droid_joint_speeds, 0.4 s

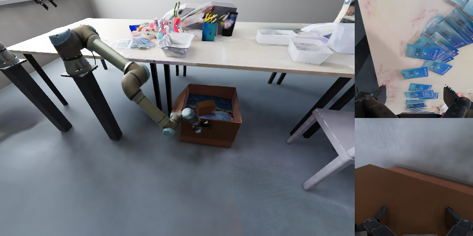R joints -13 29 15 -160 -67 -107, 48 -1190 -480, 29 -48 -83, -11 84 -52, 87. L joints 63 -100 119 -128 -121 56, 416 93 274, 3 -57 -82, 100 6 0, 87. Camera -739 -1131 450, 68 15 -72, 20 -98 -2

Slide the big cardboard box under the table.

[0.02, -0.04, 0.07, -0.04, -0.01, 0.03, 0.00, 0.00, 0.00, 0.00, 0.00, 0.00, 0.00, 0.00]
